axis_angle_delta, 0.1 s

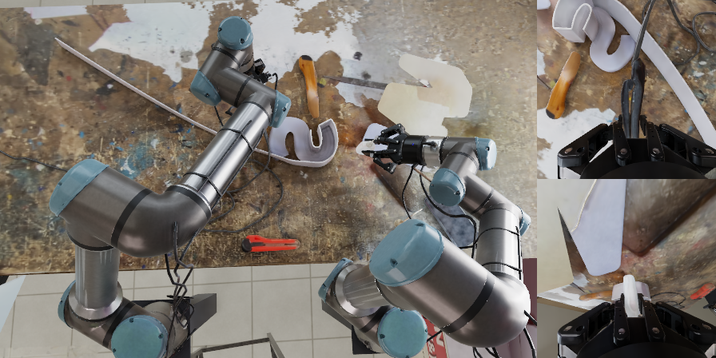R 472 -285 92, 25 72 -64, -95 33 0, 28. L 665 57 80, 0 0 -100, -47 89 0, 39. Camera 150 3 1333, 19 -1 -98, -3 -100 0

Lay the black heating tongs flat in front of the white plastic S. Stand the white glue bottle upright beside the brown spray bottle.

right position: -1.0 -0.5 0.3; rotation: 0.76 0.65 -0.10 0.1; gripper: 0.0
left position: -2.4 -1.1 2.4; rotation: -0.59 -0.81 0.03 0.3; gripper: 0.0
